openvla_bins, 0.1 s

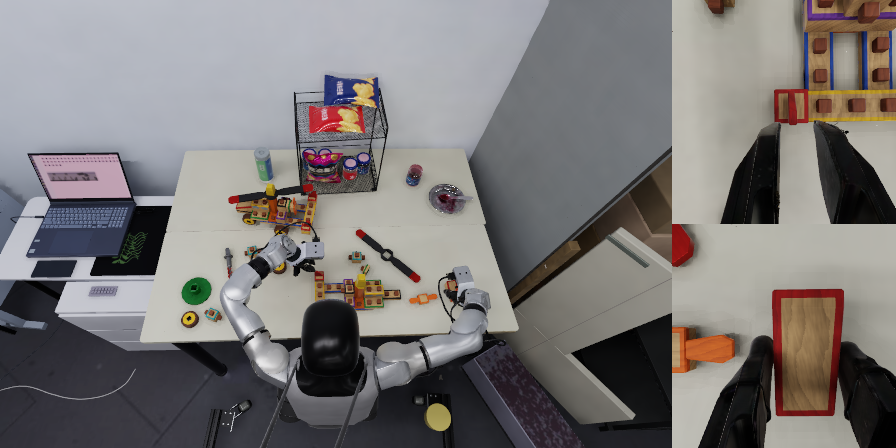R 386 223 1191, -10 4 99, 98 -14 11, 31. L -73 136 1149, 49 44 75, 4 85 -52, 19. Camera 1169, 2 -53 -85

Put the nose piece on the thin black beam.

121 126 127 128 121 116 0 128 128 128 128 128 128 61
